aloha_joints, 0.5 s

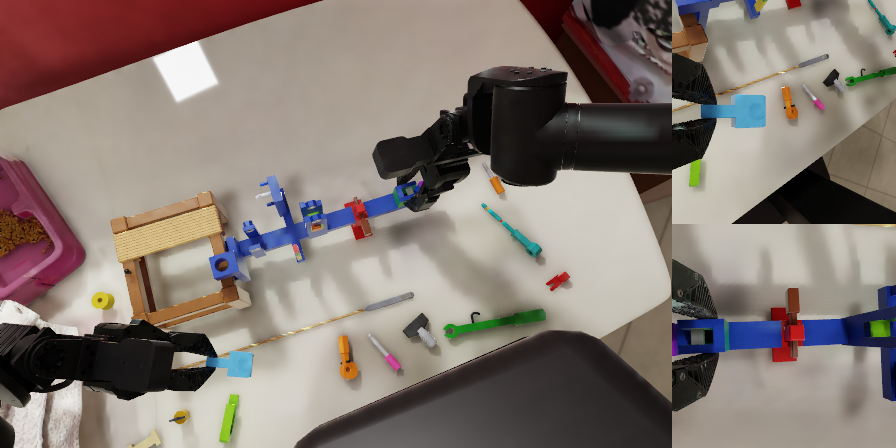R joints -59 -52 90 -107 -19 44 39, 381 -178 95, 1 26 -97, 100 -3 0, 30. L joints -98 89 -128 -134 13 8 -56, 209 204 224, -22 -47 -86, -91 42 1, 13. Camera 168 29 942, 23 -8 -97, -33 -94 0
[-1.708, 1.561, -2.232, -2.338, 0.227, 0.138, -0.977, 0.13, -1.034, -0.912, 1.563, -1.863, -0.334, 0.776, 0.686, 0.31]

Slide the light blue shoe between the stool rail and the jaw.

[-1.751, 1.562, -2.188, -2.182, 0.335, 0.101, -0.986, 0.00, -1.030, -0.903, 1.564, -1.859, -0.332, 0.774, 0.681, 0.00]
